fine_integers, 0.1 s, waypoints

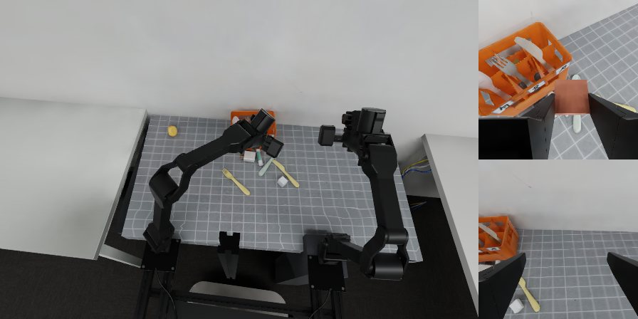R 351 -296 332, 76 0 -65, 2 -100 1, 86. L 383 -42 209, 56 -33 -76, -50 -87 1, 30. Camera -154 29 1009, 48 1 -88, 7 -100 2
35111,-29596,33227,28485,287,13171,8582,38306,-4221,20879,26953,-7139,9847,3048

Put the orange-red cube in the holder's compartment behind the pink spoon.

35125,-29596,33291,28475,285,13193,8600,50736,3376,20803,28815,-927,10978,2578
